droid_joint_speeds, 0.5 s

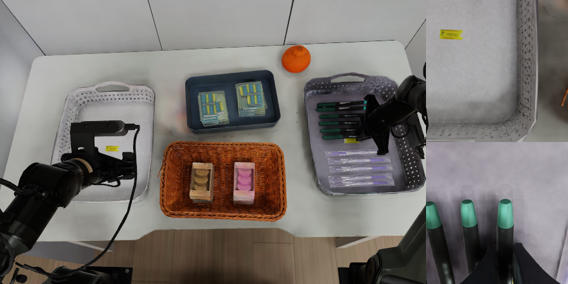R joints -15 122 -73 14 47 64, 366 -372 18, 1 17 -99, -100 1 -1, 9. L joints -13 60 -37 7 41 -16, 252 259 199, 48 -6 -88, -5 -100 4, 99. Camera -2 1 864, 40 4 -92, -3 -100 -6

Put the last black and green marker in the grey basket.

[0.00, 0.00, 0.00, 0.00, 0.00, 0.00, 0.99, 0.01, 0.01, -0.03, 0.05, 0.08, 0.04, 0.01]
